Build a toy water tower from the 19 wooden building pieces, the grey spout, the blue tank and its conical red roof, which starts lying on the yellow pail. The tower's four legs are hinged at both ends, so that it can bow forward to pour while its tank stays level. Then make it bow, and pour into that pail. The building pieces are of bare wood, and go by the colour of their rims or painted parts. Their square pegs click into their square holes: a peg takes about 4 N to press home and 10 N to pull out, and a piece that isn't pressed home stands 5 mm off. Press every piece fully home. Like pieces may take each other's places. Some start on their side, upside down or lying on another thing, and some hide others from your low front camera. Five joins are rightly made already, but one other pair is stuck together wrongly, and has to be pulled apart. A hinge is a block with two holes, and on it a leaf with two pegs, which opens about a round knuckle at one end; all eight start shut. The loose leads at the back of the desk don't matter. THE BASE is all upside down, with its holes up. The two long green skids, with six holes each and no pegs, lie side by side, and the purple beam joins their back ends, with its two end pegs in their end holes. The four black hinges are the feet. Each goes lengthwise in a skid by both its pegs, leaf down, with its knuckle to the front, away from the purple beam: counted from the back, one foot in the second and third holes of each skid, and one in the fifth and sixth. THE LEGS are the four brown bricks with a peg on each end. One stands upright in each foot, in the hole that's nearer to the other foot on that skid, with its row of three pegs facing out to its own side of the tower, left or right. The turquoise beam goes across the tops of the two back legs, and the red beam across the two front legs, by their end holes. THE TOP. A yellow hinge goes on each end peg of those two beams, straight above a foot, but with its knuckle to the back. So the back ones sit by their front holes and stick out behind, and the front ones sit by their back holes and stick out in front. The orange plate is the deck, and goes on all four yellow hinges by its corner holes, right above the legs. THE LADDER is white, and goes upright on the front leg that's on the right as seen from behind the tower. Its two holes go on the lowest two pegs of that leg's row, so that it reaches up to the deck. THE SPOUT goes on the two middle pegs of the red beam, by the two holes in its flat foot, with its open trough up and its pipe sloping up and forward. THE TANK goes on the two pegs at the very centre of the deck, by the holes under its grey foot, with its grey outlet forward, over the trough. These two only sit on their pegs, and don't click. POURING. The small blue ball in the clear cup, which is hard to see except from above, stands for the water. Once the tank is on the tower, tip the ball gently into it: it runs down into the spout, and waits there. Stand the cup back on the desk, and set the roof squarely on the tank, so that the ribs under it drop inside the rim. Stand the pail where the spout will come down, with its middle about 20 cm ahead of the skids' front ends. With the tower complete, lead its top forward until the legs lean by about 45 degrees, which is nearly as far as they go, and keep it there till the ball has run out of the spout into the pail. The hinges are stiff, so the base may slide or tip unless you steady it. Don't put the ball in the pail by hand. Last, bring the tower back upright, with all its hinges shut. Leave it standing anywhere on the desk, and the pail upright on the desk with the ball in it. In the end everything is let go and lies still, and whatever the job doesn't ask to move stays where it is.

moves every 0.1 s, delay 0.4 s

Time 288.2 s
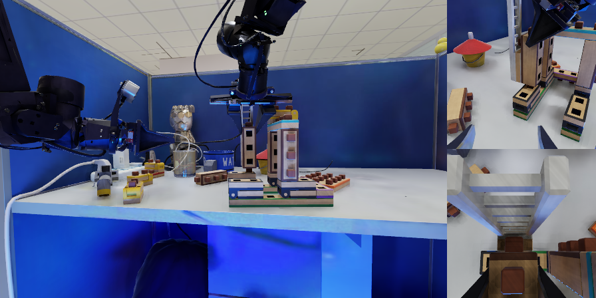C502 R513497371500581559600499501031 L471501357588507548548500412045

R499506499 L503499493501504499500
R499505499 L503499493501504500500
R499505499 L502501493500504500500
R499506499 L502501493500504500500
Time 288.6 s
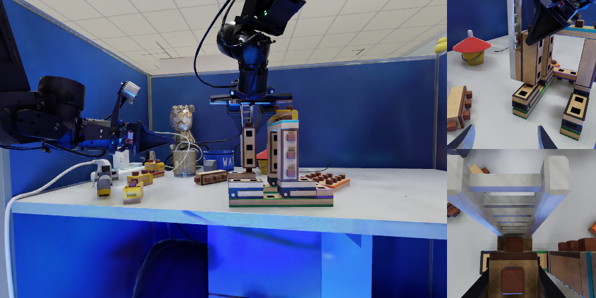C502 R513497371500581559600499501031 L471501357588508548548499412045

R499506499 L503500493500504500500
R499505499 L503500493500504500500
R499505499 L502500493500504500500
R499505499 L502499493501504500500
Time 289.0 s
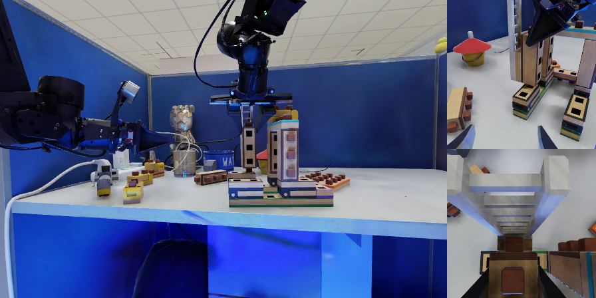C502 R513497371500581559600499501031 L471501357588507548548500412045

R499506499 L503499493501504500500
R499506499 L502499493501504499500
R499505499 L502499493501504499500
R499506499 L503499493501504500500
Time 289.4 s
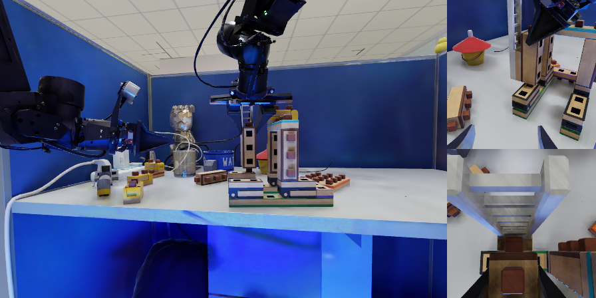C502 R513497371500581559600499501031 L471501357588508548548500412045

R499506499 L503501493500504500500
R499505499 L502501493499504500500
R499505499 L502500493500504500500
R499505499 L502500493500504500500
R499506499 L503499493501504499500
R499506499 L503500493501504499500
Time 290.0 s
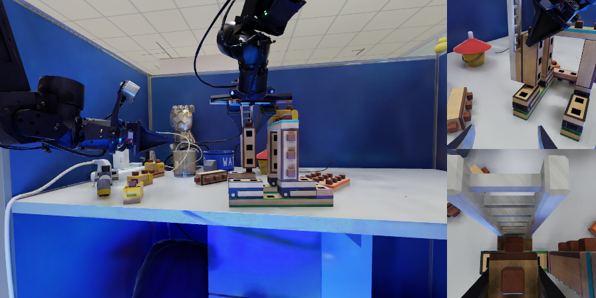C502 R513497371500581559600499501031 L471501357588507548548500412045

R499505499 L502499493501504500500
R499505499 L502500493500504500500
R499506499 L502501493500504500500
R499506499 L503500493500504500500
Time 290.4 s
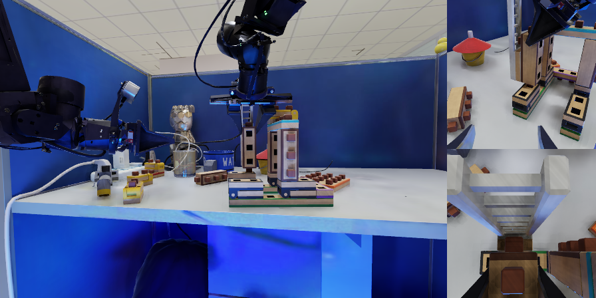C502 R513497371500581559600499501031 L471501357588507548548500412045

R499505499 L503500493500504500500
R499503499 L502500493500504500500
R500501500500500500490 L502499493501504500500
R499500500 L502499493501504500500
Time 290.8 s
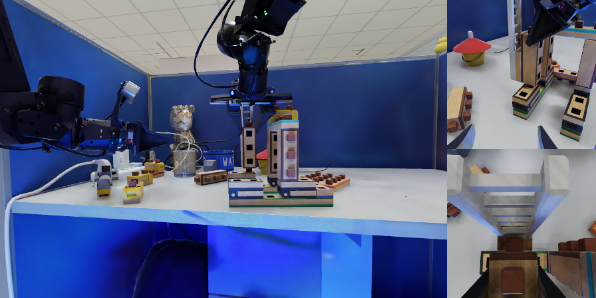C502 R513497371500581559600499501031 L471501357588508548548500412045

R499498500500500501490 L502499493501504499500
L503499493501504499500
L503499493501504500500
L502500493500504500500
L502501493500504500500
L502500493500504500500
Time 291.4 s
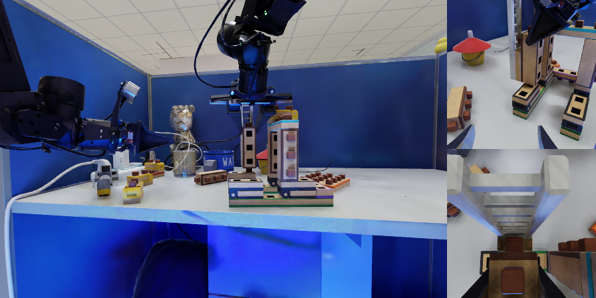C502 R513497371500581559600499501031 L471501357588507548548500412045

L503500493500504500500
L503500493500504500500
L502499493501504500500
L502499493501504499500
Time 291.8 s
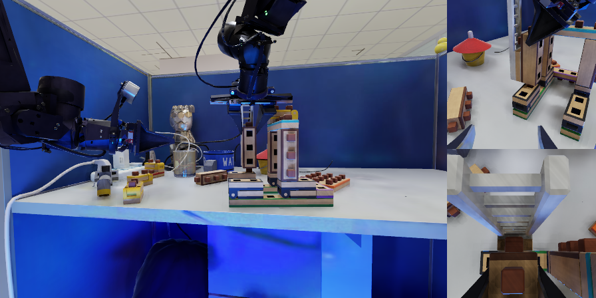C502 R513497372500581559600500501031 L471501357588508548548500412045

L502499493501504499500
L503499493501504500500
L503500493500504500500
L502501493500504500500
L502500493500504500500
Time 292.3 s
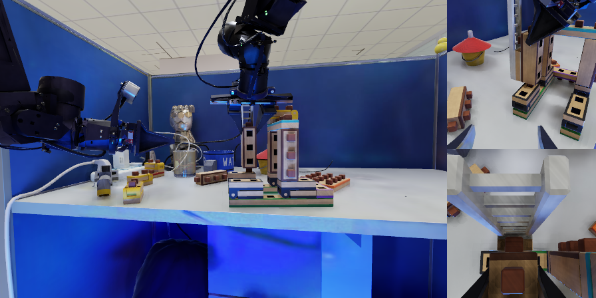C502 R513497372500581559600500501031 L471501357588507548548500412045

L502500493500504500500
L503500493500504500500
L503499493501504499500
L502499493501504499500
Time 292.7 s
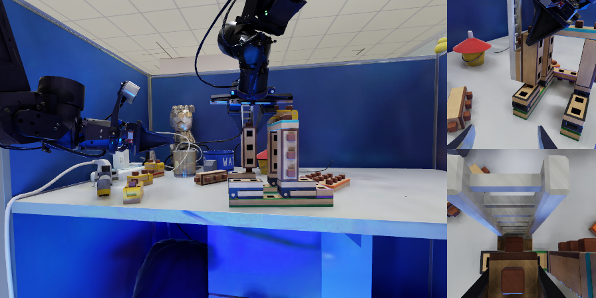C502 R513497372500581559600500501032 L471501357588508548548500412045

L502499493501504500500
L503500493500504500500
L503501493500504500500
L502500493500504500500
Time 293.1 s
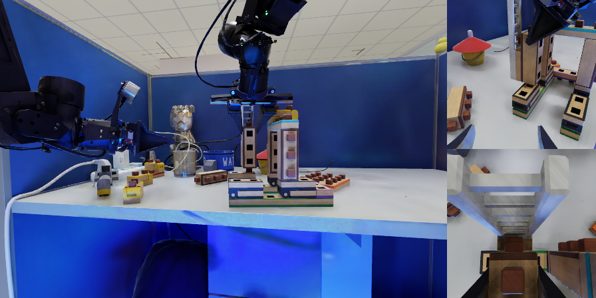C502 R513497372500581559600500501032 L471501357588508548548500412045

L502500493500504500500
L502500493500504500500
L503499493501504500500
L503499493501504499500
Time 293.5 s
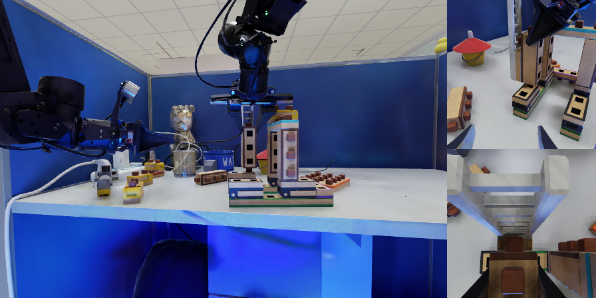C502 R513497372500581559600500501032 L471501357588508548548499412045

R499500500 L502499493501504499500
L502499493501504500500
R499501500 L503500493500504500500
L503501493500504500500
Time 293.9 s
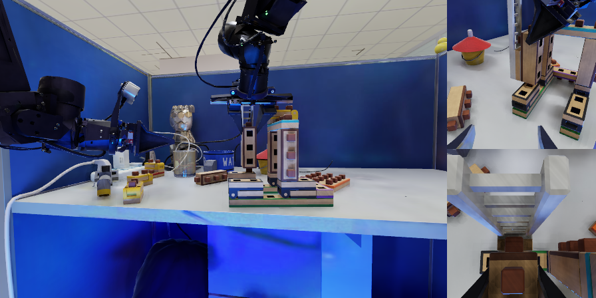C502 R513497372500581559600500501032 L471501357588508548548499412045

R500502501 L502500493500504500500
R500502501 L502499493500504500500
R500503501 L502499493501504500500
R500504501 L503499493501504499500
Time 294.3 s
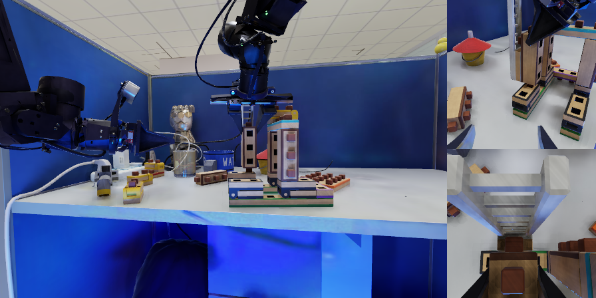C502 R513497372500581559600500501032 L471501357588508548548500412045

R500504501 L503499493501504499500
R500503501 L502500493501504500500
R500504501 L502501493500504500500
R499504501 L503501493500504500500
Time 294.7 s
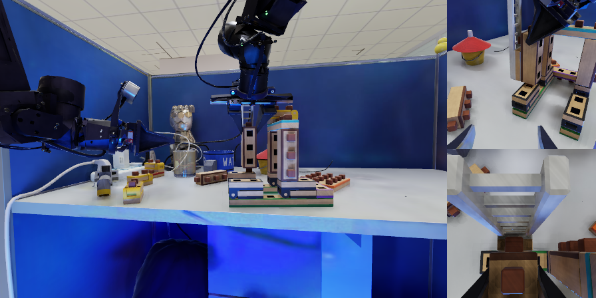C502 R513497372500581559600500501032 L471501357588508548548499412045

R499503500 L503501493500504500500
R500503500 L503501493500504500500
R500504501 L502501493500504500500
R500503501 L502500493500504500500
R500503501 L503500493500504500500
R499503500 L503500493500504500500
R499504500 L502500493501504500500
R500504501 L502499493501504500500
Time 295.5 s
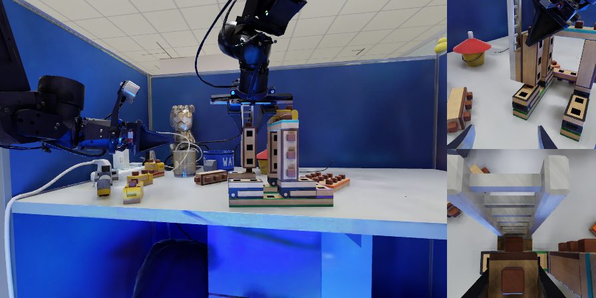C502 R513497372500581559600500501032 L471501357588508548548500412045

R500503501 L503499493501504499500
R500503501 L503499493501504499500
R500504501 L502499493501504500500
R500504500 L502501493500504500500
R499504500 L502501493500504500500
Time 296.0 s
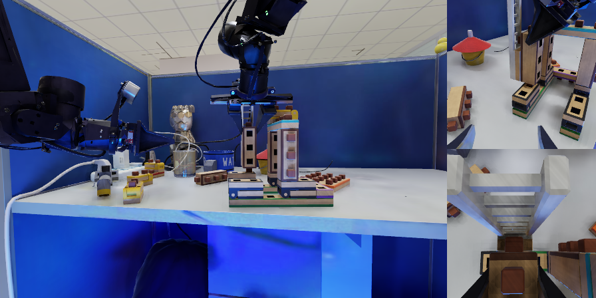C502 R513497372500581559600500501032 L471501357588508548548500412045

R499503501 L503500493500504500500
R500503501 L503500493500504500500
R500503501 L502500493500504500500
R500503501 L502499493501504500500
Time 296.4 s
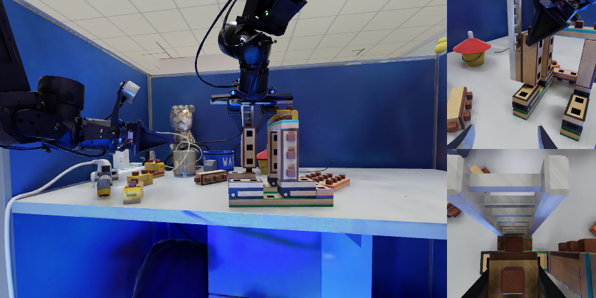C502 R513497372500581559600500501032 L471501357588508548548500412045

R500504501 L502499493501504499500
R499503500 L503499493501504499500
R499503500 L503499493501504500500
R500503501 L502501493500504500500
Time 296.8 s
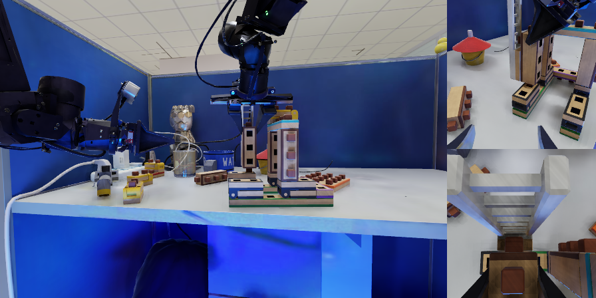C502 R513497372500581559600500501032 L471501357588508548548499412045

R500503501 L502501493500504500500
R500503501 L503500493500504500500
R500503501 L503500493500504500500
R499503500 L502500493500504500500
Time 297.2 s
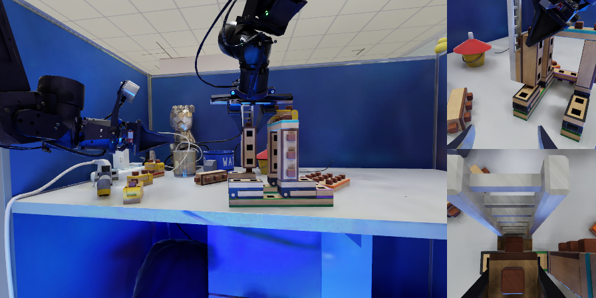C502 R513497372500581559600500501032 L471501357588507548548500412045

R499503500 L502499493501504500500
R500503500 L503499493501504500500
R499503499 L503499493501504499500
R498502498 L502499493501504499500
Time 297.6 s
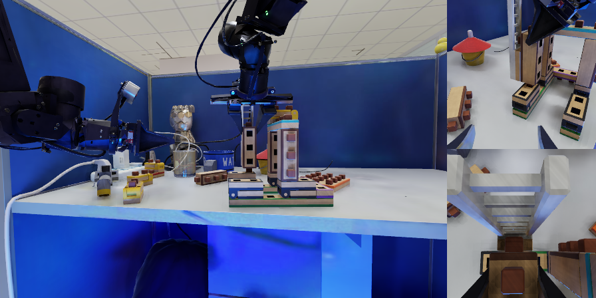C502 R513497372500581559600500501032 L471501357588508548548499412045

R498504497499500499490 L502499493501504500500
R498505497 L503501493500504500500
R500502497 L503501493500504500500
R502500497 L502500493500504500500
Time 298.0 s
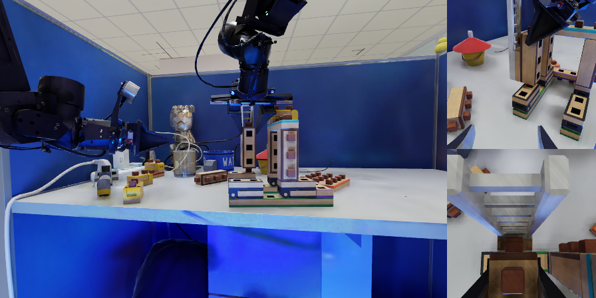C502 R513497372500580559600500501032 L471500357588507548548500412045

R502500498 L502500493500504500500
R503500500 L502500493500504500500
R501500500 L503500493501504500500
R498500500 L503499493501504500500
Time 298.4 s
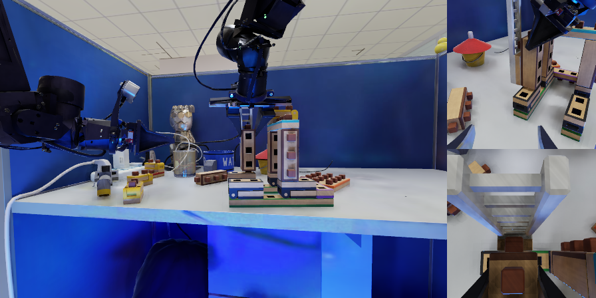C502 R513499371500581559600500501032 L471501357588508548548500412045

R498500498 L502499493501504499500
R499500497 L502500493501504499500
R500500498499497500490 L503499493501504500500
R501501498499494500490 L503500493500504500500
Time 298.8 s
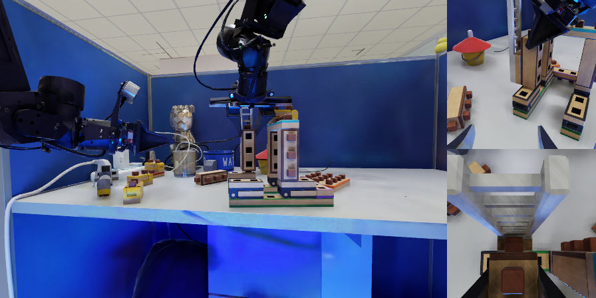C502 R513499371500581559600499501032 L471501357588508548548499412045

R501501498499501500490 L502501493499504500500
R499500498499509500490 L502500493500504500500
R501501498499505499490 L503500493500504500500
R501501498500498499490 L503499493501504499500
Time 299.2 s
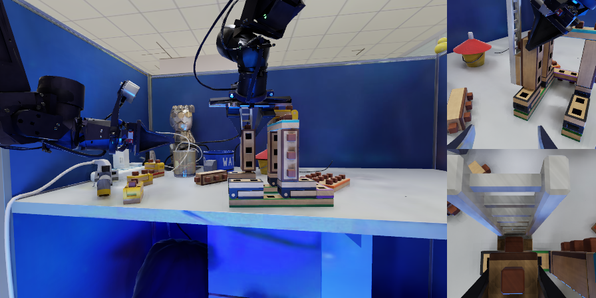C502 R513499371499581559600500502031 L471501357588508548548500412045

R501501499500497500490 L502499493501504499500
L502499493501504500500
L503500493500504500500
L503501493500504500500
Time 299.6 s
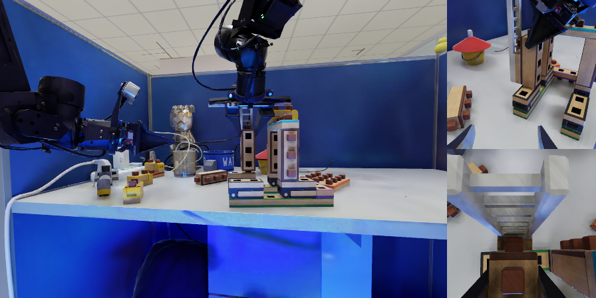C502 R513499371501581559600499498032 L471501357588508548548499412045

L502500493500504500500
L502499493500504500500
L502499493500504500500
L503499493501504499500
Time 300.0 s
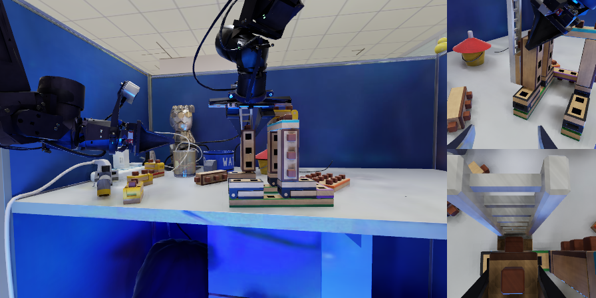C502 R513499371501581559600499500032 L471501357588508548548500412045

L503500493501504499500
L502499493501504500500
L502500493500504500500
L502501493500504500500
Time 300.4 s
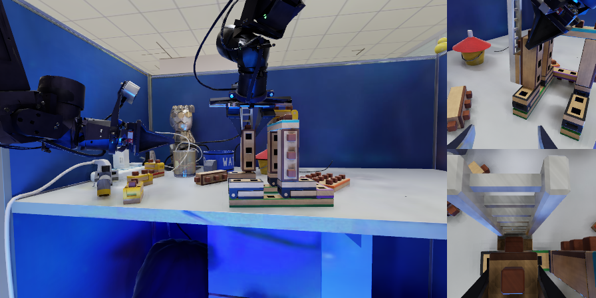C502 R513499371500581559600500500032 L471501357588508548548499412045

L503500493501504500500
L503500493501504500500
L502500493501504500500
L502500493500504500500
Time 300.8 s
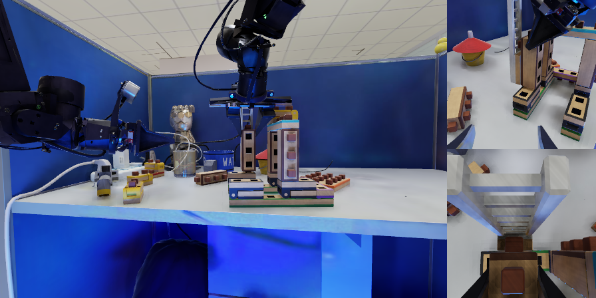C502 R513499371500581559600500500032 L471501357588508548548499412045

L502500493500504500500
L503500493500504500500
L503499493501504499500
L502499493501504499500
L502499493501504500500
L502500493500504500500
L503501493500504500500
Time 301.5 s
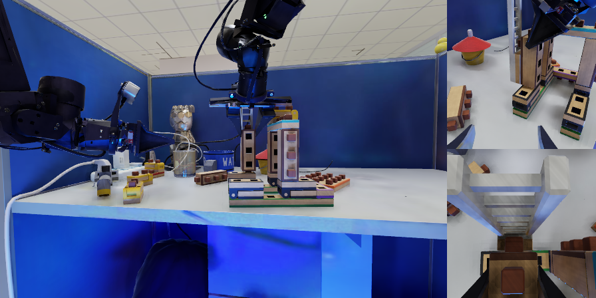C502 R513499371500581559600500500032 L471501357588508548548499412045

L503500493501504500500
L502500493501504500500
L502499493501504500500
L502499493500504499500
